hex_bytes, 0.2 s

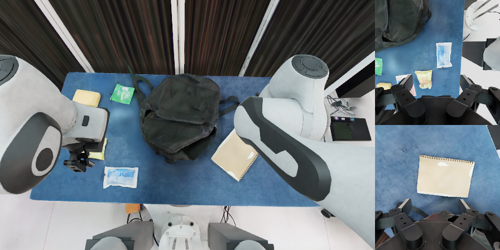R 238 640 248, -1 100 0, -57 0 -82, 85. L -242 536 143, -1 100 -2, -5 -2 -100, 85. Camera 834, 2 93 36, 100 -2 0

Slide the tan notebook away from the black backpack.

78477A8F57F48148EA004800800800800800800003
